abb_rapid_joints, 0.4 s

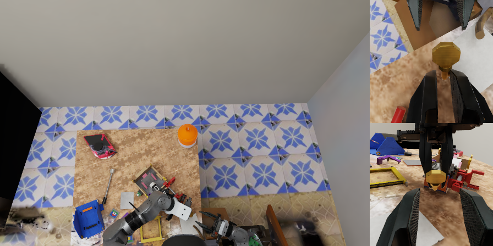R joints -5 -27 36 45 41 -69 59, 178 -66 71, 42 90 8, 89 -43 13, 34. L joints -42 37 -50 -9 4 17 -66, 198 -20 67, -18 -63 -76, -88 44 -16, 10. Camera 73 13 1146, 44 -3 -90, -3 -100 2
T_ROB_R: MoveAbsJ [-5.3,-26.9,36.4,44.9,41.0,-69.1,58.6], vmax, fine, tool0;
T_ROB_R: g_MoveTo 33.7;
T_ROB_L: MoveAbsJ [-41.7,37.0,-49.7,-8.9,3.5,17.1,-65.8], vmax, fine, tool0;
T_ROB_L: g_MoveTo 9.9;

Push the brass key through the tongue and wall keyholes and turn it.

T_ROB_R: MoveAbsJ [-5.7,-26.1,36.7,42.4,35.2,-67.3,52.6], vmax, fine, tool0;
T_ROB_R: g_MoveTo 33.8;
T_ROB_L: g_MoveTo 0.0;
